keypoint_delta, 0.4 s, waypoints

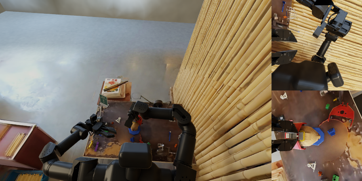R 16 1038 573, 10 97 23, -90 0 43, 17. L -143 948 394, 92 -16 -37, -40 -28 -87, 25. Camera 1261, 2 75 66, 100 -2 0

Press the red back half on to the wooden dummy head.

R505501498475500515503500494 L500500500498498496502501504
